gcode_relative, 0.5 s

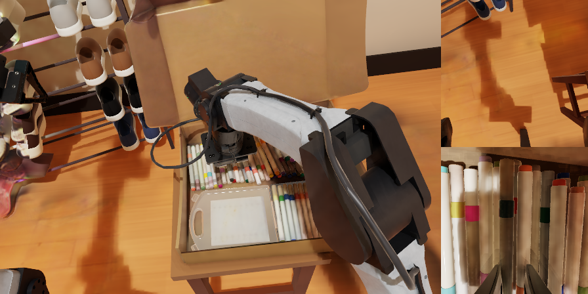R 365 26 36, 26 11 -96, 39 -92 0, 19. L 279 361 279, 47 3 -88, 4 -100 -1, 98. Camera -35 -98 589, 60 21 -77, 20 -97 -11

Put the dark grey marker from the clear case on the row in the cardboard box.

T1 G91 G1 X-42.5 Y-96.3 Z17.7 A-1.5 B-0.4 C-4.4 S18.3
